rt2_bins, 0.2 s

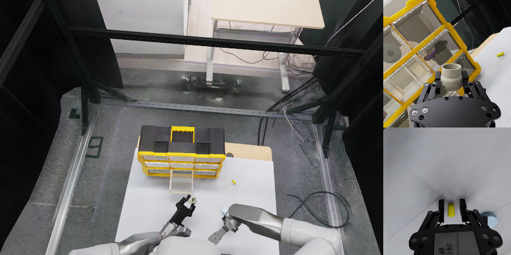R 257 -177 21, 0 0 -100, 66 75 0, 24. L 331 19 146, 84 -52 17, -34 -74 -59, 33. Camera 56 15 1346, 48 3 -87, 10 -99 2

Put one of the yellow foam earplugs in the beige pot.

0 128 129 125 128 128 128 168 128 128 128 128 128 128 255
